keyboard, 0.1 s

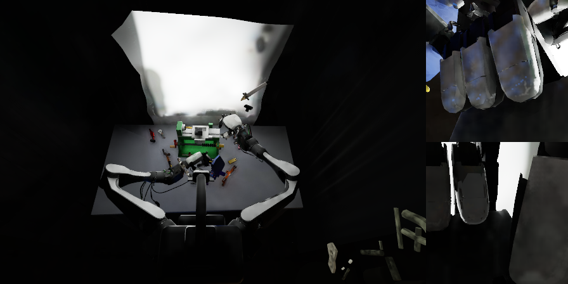R 74 1108 731, -82 57 1, 22 32 -92, 33, tips 39 104 69, 43 45 75, 26 76 4, 40 74 -8, 53 73 -26. L 25 1078 461, 83 -28 -48, 46 -15 87, 17, tips 37 -94 69, 36 -51 71, 20 -73 12, 33 -72 -2, 47 -71 -16. Camera 1301, 2 86 51, 100 -2 0

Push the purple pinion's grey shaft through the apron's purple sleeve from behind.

R> r2 s6 i2 q3 l1 z22 thumb 0 2 0 index 0 -2 1 L> d1 r4 w1 k4 q1 l2 x17
